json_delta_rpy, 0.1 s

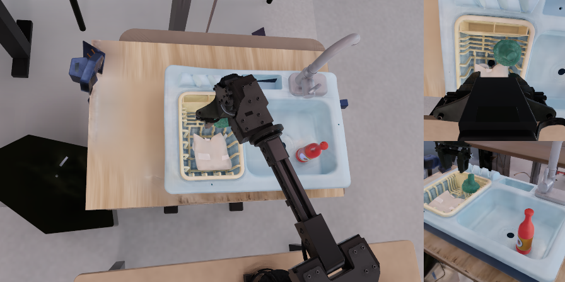R 335 109 127, 1 0 -100, 6 -100 0, 36. Camera 157 245 725, 22 -19 -96, -8 -98 18

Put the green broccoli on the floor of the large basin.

{"arm": {"position": {"x": 2.4, "y": -1.0, "z": 0.1}, "rotation": {"roll": 0.0, "pitch": -0.1, "yaw": -0.2}, "grip": 0.67}}
